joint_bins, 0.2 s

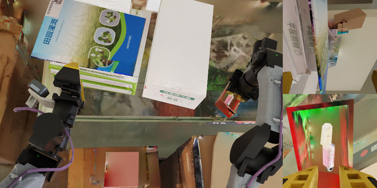R joints -21 147 141 -81 2 16, 468 -439 59, 3 -4 -100, -60 -80 2, 21. L joints -26 96 46 49 -14 -90, 451 77 230, 97 -22 -2, 2 -1 100, 93. Camera 148 -8 856, 37 -12 -92, -5 -99 11

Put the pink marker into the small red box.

128 130 131 126 128 128 72 128 128 128 128 128 128 255
